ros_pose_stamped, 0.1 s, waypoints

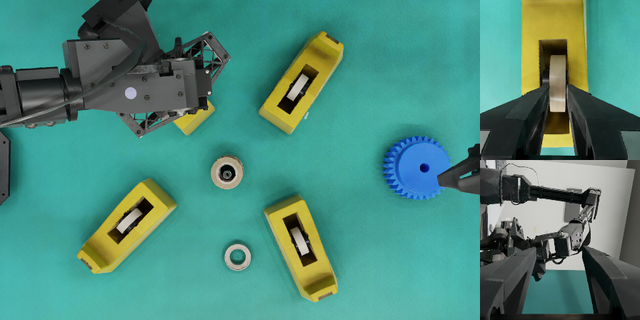R -12 -226 233, -23 96 12, -8 -14 99, 36. L 117 113 86, 18 19 -96, 67 -74 -2, 11. Camera -1 13 722, 2 0 -100, 1 -100 0
right_pose: {position: {x: -0.0116, y: -0.2263, z: 0.2327}, orientation: {x: 0.115, y: -0.654, z: -0.746, w: 0.048}}
right_gripper: {position: 0.0361}
left_pose: {position: {x: 0.1171, y: 0.1128, z: 0.0856}, orientation: {x: -0.925, y: -0.354, z: -0.122, w: 0.058}}
left_gripper: {position: 0.0114}

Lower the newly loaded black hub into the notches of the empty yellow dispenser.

right_pose: {position: {x: -0.0115, y: -0.2263, z: 0.2327}, orientation: {x: 0.118, y: -0.653, z: -0.747, w: 0.046}}
right_gripper: {position: 0.0372}
left_pose: {position: {x: 0.1168, y: 0.1143, z: 0.0834}, orientation: {x: -0.926, y: -0.353, z: -0.122, w: 0.061}}
left_gripper: {position: 0.0000}
